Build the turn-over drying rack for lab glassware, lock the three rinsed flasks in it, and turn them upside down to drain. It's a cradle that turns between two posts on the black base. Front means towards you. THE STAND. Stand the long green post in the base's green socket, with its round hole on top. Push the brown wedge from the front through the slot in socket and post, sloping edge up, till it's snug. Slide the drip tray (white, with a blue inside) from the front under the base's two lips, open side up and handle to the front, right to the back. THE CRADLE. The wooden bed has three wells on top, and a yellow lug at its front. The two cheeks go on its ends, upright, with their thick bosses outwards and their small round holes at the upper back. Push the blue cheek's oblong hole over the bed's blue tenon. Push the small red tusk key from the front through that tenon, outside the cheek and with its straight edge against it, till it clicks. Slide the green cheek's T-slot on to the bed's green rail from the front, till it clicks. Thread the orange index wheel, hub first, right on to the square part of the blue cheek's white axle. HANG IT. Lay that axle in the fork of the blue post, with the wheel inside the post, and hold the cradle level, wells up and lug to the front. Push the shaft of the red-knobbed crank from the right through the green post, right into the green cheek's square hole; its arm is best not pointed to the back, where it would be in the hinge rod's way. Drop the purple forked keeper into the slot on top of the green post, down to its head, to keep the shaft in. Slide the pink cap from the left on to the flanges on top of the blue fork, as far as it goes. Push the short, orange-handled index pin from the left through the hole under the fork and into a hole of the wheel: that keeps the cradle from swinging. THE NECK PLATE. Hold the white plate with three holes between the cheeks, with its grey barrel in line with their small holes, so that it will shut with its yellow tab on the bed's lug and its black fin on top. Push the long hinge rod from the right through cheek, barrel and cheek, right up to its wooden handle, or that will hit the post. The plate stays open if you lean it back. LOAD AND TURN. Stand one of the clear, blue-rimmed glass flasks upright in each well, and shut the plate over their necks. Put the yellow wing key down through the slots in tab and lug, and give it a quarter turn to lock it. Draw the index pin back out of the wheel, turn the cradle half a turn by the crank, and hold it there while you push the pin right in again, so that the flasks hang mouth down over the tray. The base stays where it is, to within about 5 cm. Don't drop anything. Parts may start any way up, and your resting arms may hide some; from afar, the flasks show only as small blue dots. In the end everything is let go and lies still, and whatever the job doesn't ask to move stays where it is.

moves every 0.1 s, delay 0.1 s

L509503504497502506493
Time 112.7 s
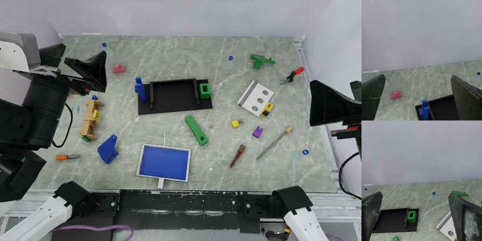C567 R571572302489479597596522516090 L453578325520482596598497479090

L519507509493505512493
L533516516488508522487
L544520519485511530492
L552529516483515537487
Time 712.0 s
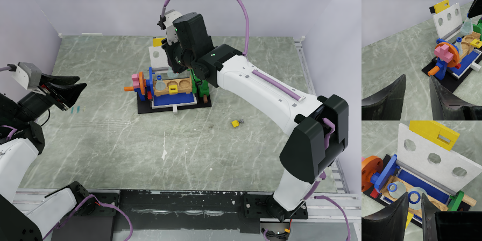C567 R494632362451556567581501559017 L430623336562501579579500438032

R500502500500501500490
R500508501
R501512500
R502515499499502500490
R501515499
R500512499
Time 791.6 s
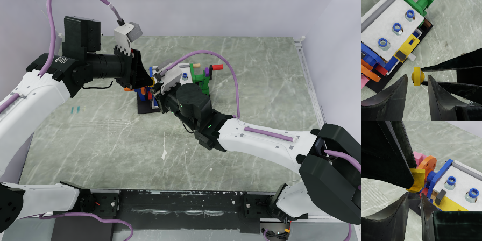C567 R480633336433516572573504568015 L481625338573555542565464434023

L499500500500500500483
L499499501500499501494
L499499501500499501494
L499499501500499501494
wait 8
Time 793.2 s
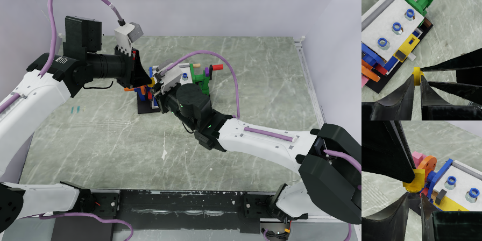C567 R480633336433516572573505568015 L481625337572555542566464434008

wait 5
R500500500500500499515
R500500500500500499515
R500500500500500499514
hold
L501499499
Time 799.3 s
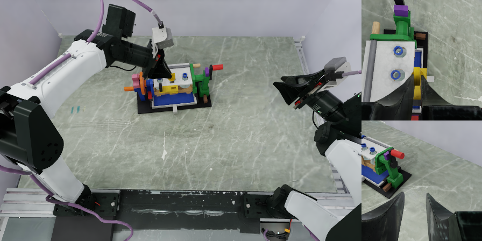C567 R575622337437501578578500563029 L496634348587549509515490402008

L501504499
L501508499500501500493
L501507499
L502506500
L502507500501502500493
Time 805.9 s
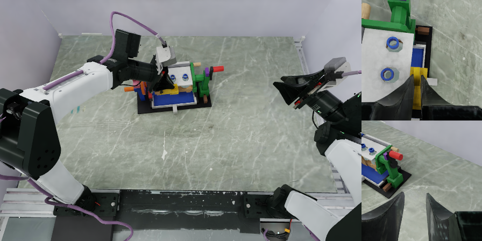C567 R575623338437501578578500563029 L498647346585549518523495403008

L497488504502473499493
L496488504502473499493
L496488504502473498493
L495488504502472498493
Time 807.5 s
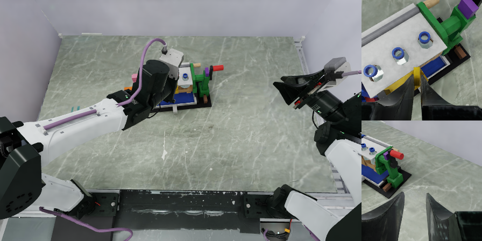C567 R575623338437501578578500563029 L498646347538550578590499457008

L493489506502472497493
L492488505502471497493
L492488505503471497493
L492488505503471497493
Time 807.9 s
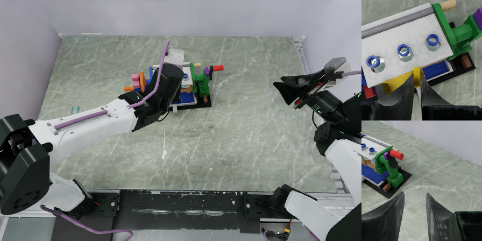C567 R575623338437501578578500563029 L498646347520550584597499478008

L492488504503472497493
L492487504503472497493
L491490503503478497493
L491493502503483497493
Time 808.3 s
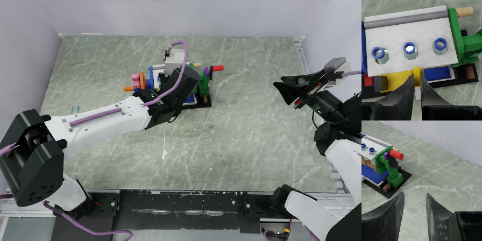C567 R575623338437501578578500563029 L498646347501550586600500499008

L492495501503488497493
L492498501502490499493
L493498501501492501493
L493497501501493501493
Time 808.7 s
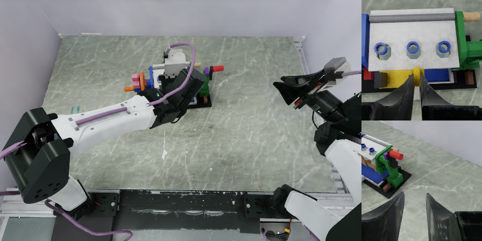C567 R575623338437501578578500563029 L498647347494549587600497508008

L493496501501495501493
L493496501501496501493
L493496501501496501493
L493496501501496501493
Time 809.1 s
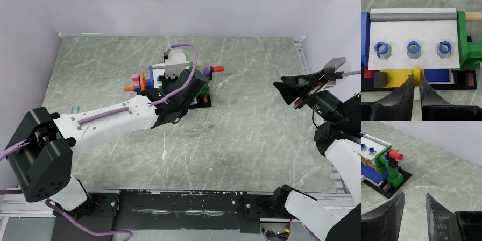C567 R575623338437501578578500563029 L498647347493549587599497510008

L493496501501496501493
L493496501501496501493
L493496501501496501493
L493496501501497501493
L493496501501497502493
L493496501501497502493
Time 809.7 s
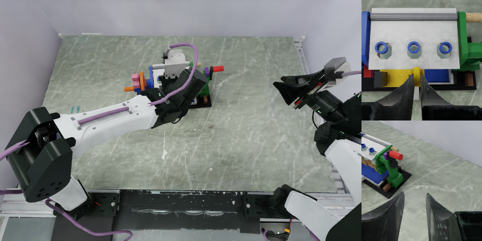C567 R575623338437501578578500563029 L498647347492549587599496511008

L493496501501497502493
L493496501501497502493
L493496501501497502493
L493496501501497502493
L494497501501497502493
L495497501
L497497501
L499497502
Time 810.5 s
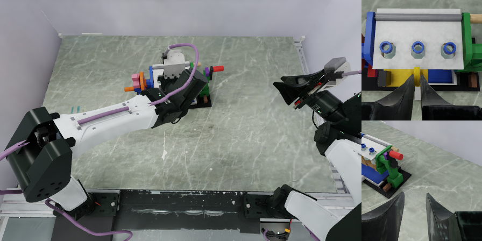C567 R575623338437501578578500563029 L497647347490549587599498513008

L499497502
L500497502
L500497502
L500497502
L500497502
L500497502
L501497502
L502497502
L502497502
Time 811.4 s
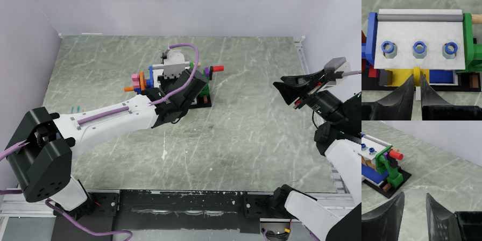C567 R575623338437501578578500563029 L496646347489549587599499513008

L502498502
L502498502
L502498502
L502498502
L502498502
L502498502
L502498502
L502498502
L502498502
L502498502
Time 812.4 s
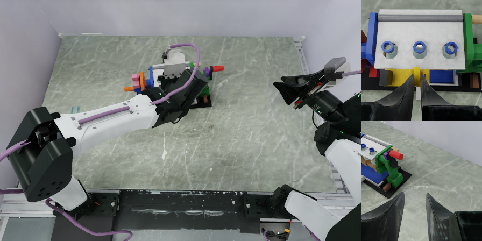C567 R575623338437501578578500563029 L496646347488549586599500514008

L502498502
L502498501
L503498500
L503498499
L503498499
L503498499
L503498499
L503498499
L503498499
L503498499
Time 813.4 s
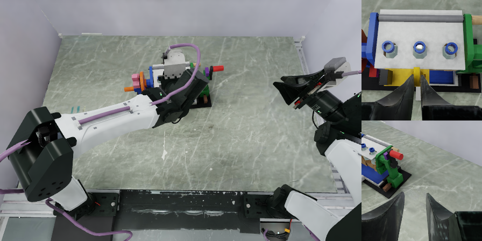C567 R575623338437501578578500563029 L496646347488549587599499514008

L503498499
L502499499
L502499499
hold
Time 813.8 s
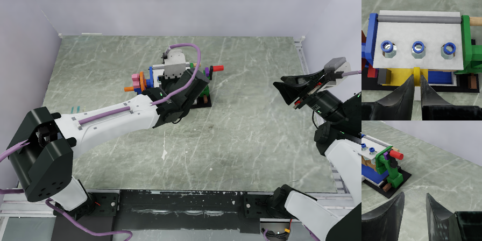C567 R575623338437501578578500563029 L497646347488548587599498514008

hold
R497498505496501505500
R493496510492501509500
R487499512483502517507 L501500499499501500529
R483499514477503524507 L500500499499501500529
R480499513470505530509 L498488497499501500526
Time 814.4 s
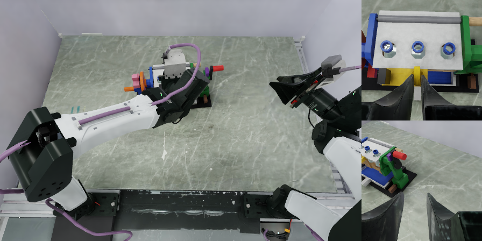C567 R572624339437502578577512562033 L497646347488548587599498514022

R478501513465506534500 L495477495
R475502513461508536506 L495467495
R474502513460509536500 L493461494
R474503514459510536506 L483463494499504504500
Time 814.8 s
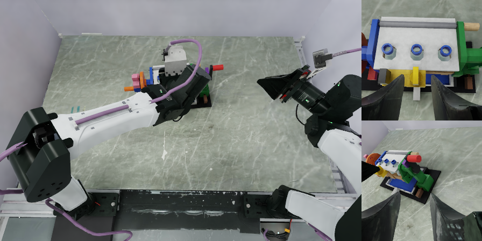C567 R564627342438508578569553550041 L498642347489548587599498514036

R475504515458511536500 L473469494500508507500
R475505517458513535500 L457480491503519513500
R474505518458514535500 L447489489506529518500
R474504520460515532500 L440497491510538521500
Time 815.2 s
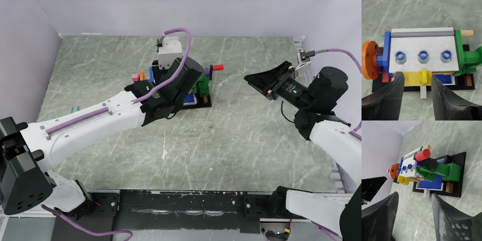C567 R555631345439519577548586517045 L491634345494546589600502506036

R475504522462516531500 L447493496515545521500
R476504524467516527500 L457494498518550521500
R477504525471516523500 L463496498519554521500
R480504525479513517500 L471500497519554521500
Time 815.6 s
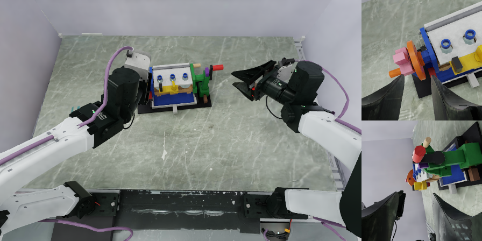C567 R546636349441531575523595478045 L469636343515540590595520476036

R483502527487510512500 L476503494519555521500
R491501522493507507500 L481515489516556519500
R497499517497505504500 L484526484512557518500
R500492513501503502500 L485522486515556518500
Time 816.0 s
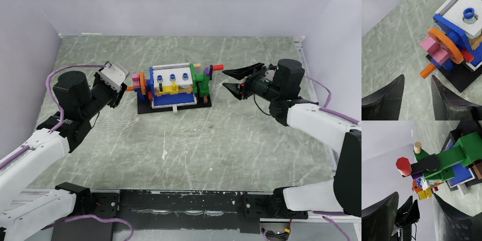C567 R541643354444539573510591459045 L452640345542535584575539446036

R500486511504502502500 L488516490517556517500
R499484510505501501500 L495517489516551514500
R499485510505501501500 L500514490516546510500
R499485510505501501500 L507521489514539507500
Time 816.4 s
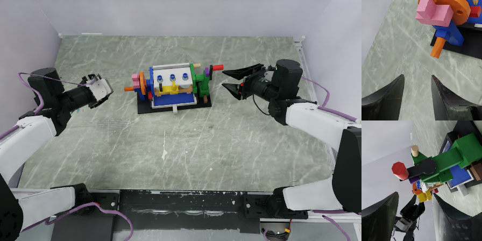C567 R541644354444540573509590457045 L442647347566538565540555427036

R499485510505501501500 L510530487510532504500
R499485509505501501500 L516526493508523502500
R499485509505501501500 L521518499508517501500
R499485509505501501500 L523507502507512498500
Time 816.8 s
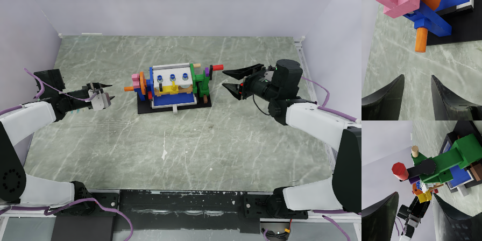C567 R541644355445540573509590457045 L442657347576541550517562424036

R499485509505500501500 L524501504505510497500
R499485509505500501500 L519498501504507496500
R498486508505500501500 L512496498502505496500
R499488507504500501500 L507496496501504495500
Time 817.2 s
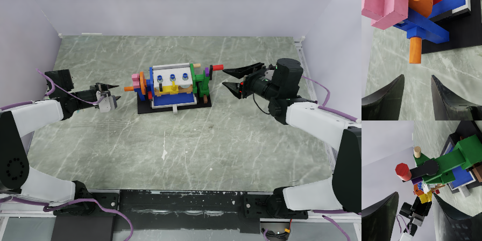C567 R542643355445539574508590458045 L447660349579540547511566426036

R499489506504500501500 L506498494500504495500
R499489506504500501500 L506498493499504495500
R499489506504500501500 L506498493499504495500
R499489506504500501500 L506498492499504495500
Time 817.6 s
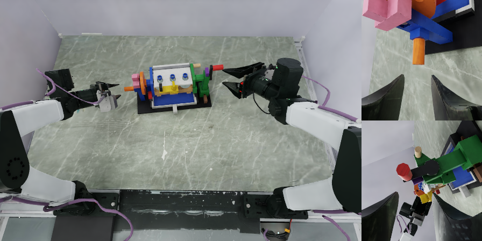C567 R542643355445539574508590458045 L447659350579539547511567427036

R499489506504500501500 L507498492499504495500
R499490506503500501500 L506498492498504495500
R499493504 L506498492498504495500
R499497502 L506499492498504495500
L507499492498504495500
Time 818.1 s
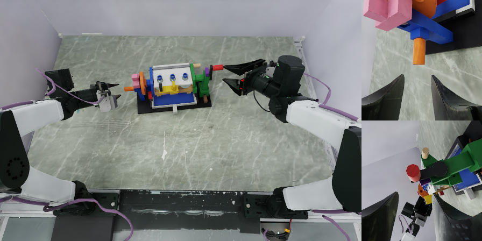C567 R541640357445536575508592461045 L447659350579539548511568427036

L507499492498504495500
L506499492498504495500
L506499492498504495500
L507499492498504495500
L507499492498504495500
L507499492498504495500
L506499492498504495500
L506499492498504495500
L506499492498503495500
L506499492498503495500
L506498492498503495500
L506498492499503496500
L506498492499504496500
R497501503499500499500 L506498492499503496500
R495502506498499499500 L506498492499503496500
R494503508497499499500 L506499492499503496500
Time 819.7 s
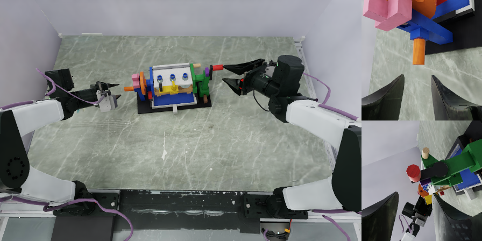C567 R541640358444536575508592461045 L447659350579539547511567427036

R496506506496500498500 L506498492499504496500
R498509503494500498500 L506499492499504496500
R497510503493500498500 L506499492499503496500
R497511504493500498500 L506498492499504496500
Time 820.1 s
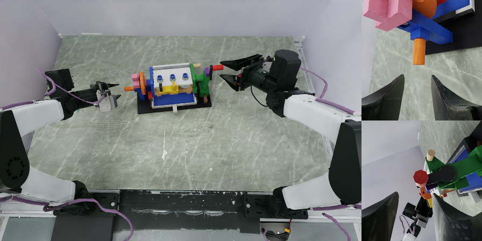C567 R539639360443536574508592461045 L447659350579539547511567427036

R497511503493501498500 L506499492499503496500
R499511500494501498500 L506499492499504496500
R501510498495501498500 L506499492498504496500
R503509498496501498500 L506499492499504496500
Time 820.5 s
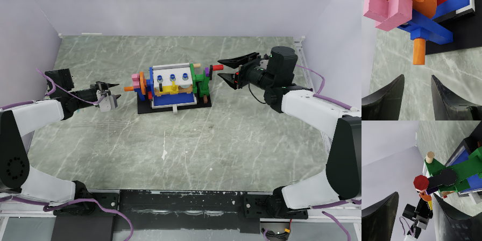C567 R537639362443539573509591459045 L447659350579539547511567427036

R503508498496501498500 L506499492499503496500
R503508498497501498500 L506499492499503496500
R503507498497501498500 L506499492499504496500
R503507499497501499500 L506499492498503496500
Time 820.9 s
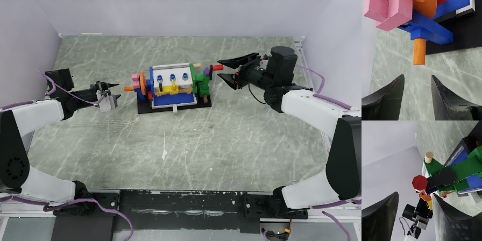C567 R537640362443539572509590458045 L447659350579539547511567427036

R503507498497501499500 L506499492498504496500
R503507498497501499500 L506499492498504496500
R503507498497501499500 L506499492498503496500
R503507498497501499500 L506499492498503496500
R503507498497501499500 L506499492499504496500
R502507498497501499500 L506499492499504496500
R502506498497501499500 L506499492498503496500
R501505499 L506499492498503496500
R501504499 L506499492498504496500
R501503499 L506499492499503496500
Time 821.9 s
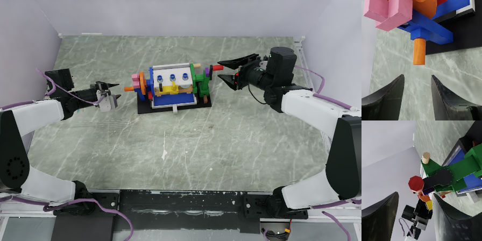C567 R538641362444541572509589456045 L447659350579539547511567427036

R501502499 L506499492498504496500
R501502499 L506499492498504496500
R501502499 L506499492498503496500
R501502499 L506499492499504496500
R501502499 L506499492499504496500
L506499492499503496500
L506499492499503496500
L506499492499503496500
R498503503 L506499492498504496500
R497504505 L506499492498504496500
R496505507499499499500 L506499492498503496500
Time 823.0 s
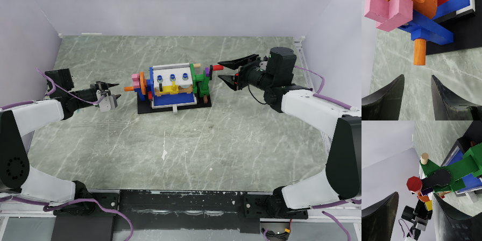C567 R538642362444542572510589455045 L447659350579538547511567427036

R495502509 L505500492498503496500
R493498510 L505500493499503497500
R493497509 L505500493498503497500
R493499508 L504500493498502497500
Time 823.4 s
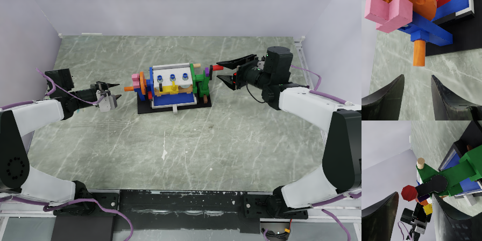C567 R537644364444544571510588453045 L447659350580538547511567427036

R495498506 L504500493498502497500
R496496505 L504500493498502497500
R497494504 L504500493498503497500
R497493504 L504500493498503497500
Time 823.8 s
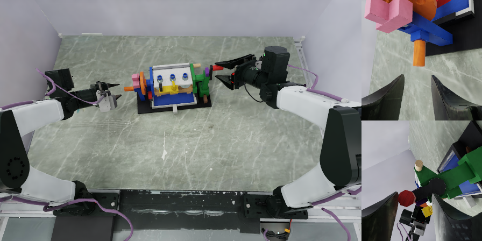C567 R536645364444545570511587453045 L447659350580538547511567427036

R497493504 L504500493499502497500
R497493504 L503500494499502497500
R497493504 L503500495499502498500
R497494504 L503500495
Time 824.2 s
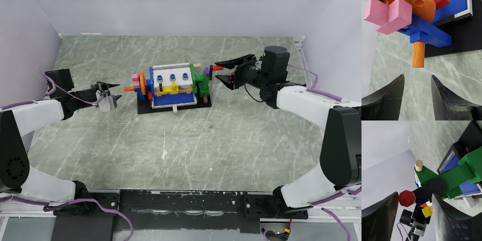C567 R536645364445545570511588453045 L448659349581537546511567426036

R498495503 L502501495
R499497502 L502501495
R499499501 L502500495
R499498501 L502500495
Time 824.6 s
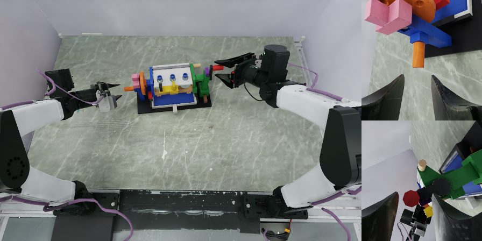C567 R536644365444544571511588454045 L448659349581537546511567426036

R499498501 L502501495
R499498501 L502501495
R500498501 L502501495
L502501495
R500498501 L502501495
R500498501 L502501495
R500498501 L502501496
R499499501 L501501496
R500499501 L501501497
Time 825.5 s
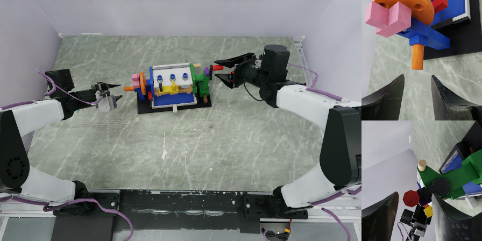C567 R536644365444544570511588454045 L448658349582536545511566426036

L500501498
R500499501 L500501498
R499499501 L500501498
L500501498
L500501498
L499501498
L500501498
L500501498
L500501498
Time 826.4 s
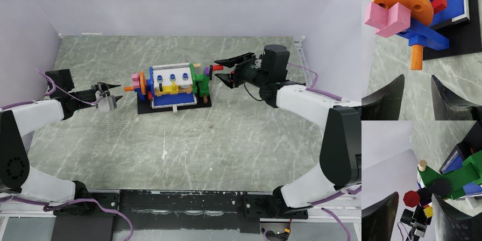C567 R536644365444543571511588454045 L448659348582536544511566426036

L500501498
R500499500500500499494 L500501498
R501500500500500499494 L500501498
R501500500500500499488 L500501498
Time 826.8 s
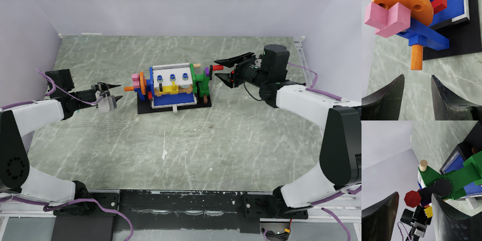C567 R535644365444543571511589455042 L448659348582536544511566426036

R501500500500500499488 L500501498
R501501500500500499488 L500501498
R501501500500500499488 L500501498
R501501500500500499488 L500501498
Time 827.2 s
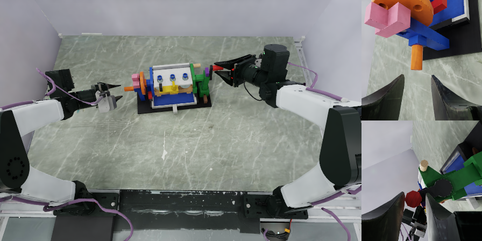C567 R535644365444543571511589455027 L448659348582536544511566426036

R501500500500500499488 L500501498
R501500500500500499489
R501500500500500499489
R501500500500500500494
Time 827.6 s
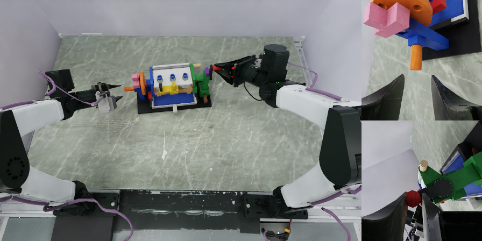C567 R535644365444543571511589455019 L449659348582536544511566426036

R501500500500500499494
R501500500500500499494
R501500500500500500504
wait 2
L505501504
L510503508499500500500
L512504512
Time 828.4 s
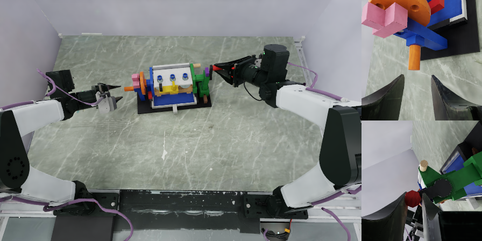C567 R535644365444543571511589455019 L449659348582537544510566425036

L513506514498500501500
L509507516
L504504517499497502500
L503502517500497502500
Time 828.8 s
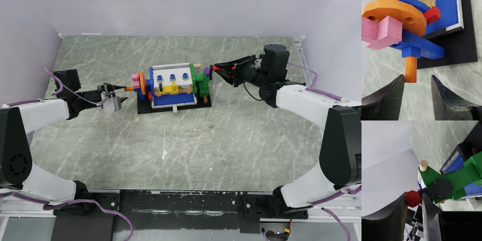C567 R535644365444543571511589455019 L453661348584537540509564424036

L503502517500497502500
L503502518501497502500
L503502518501497502500
L503502518501497502500
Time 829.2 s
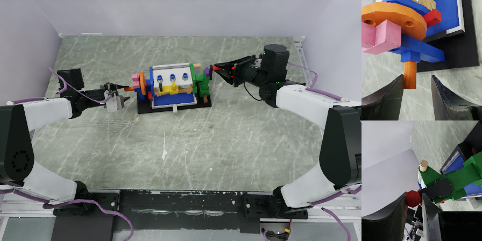C567 R535644365444543571511589455019 L455662349584537540508563423036

L502501517501496502500
L500499516501496502500
L499498515502496502500
L498499514501497502500
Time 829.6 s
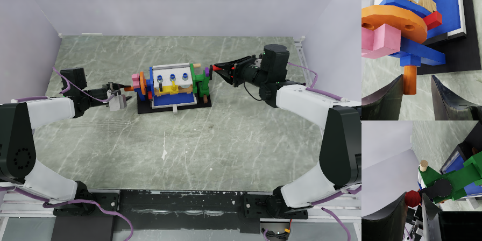C567 R535644365444543571511589455019 L456662350584537540508563423036

L498499513502497502500
L498499513501497502500
L498499513501497502500
L498499512501497502500
L498499513501497502500
L498499512501497502500
L498499513501497502500
L498499513501497502500
L498499513501497502500
L498499513501497502500
L498499512501497502500
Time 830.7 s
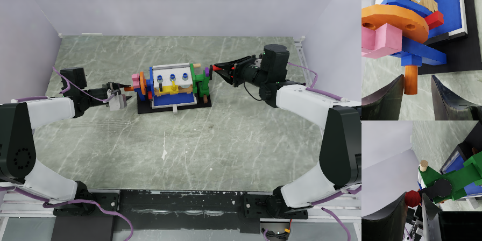C567 R535644365444543571511589455019 L456662351584537540509563423036

L498499511501497501500
L498500507
L499500505
L499500504
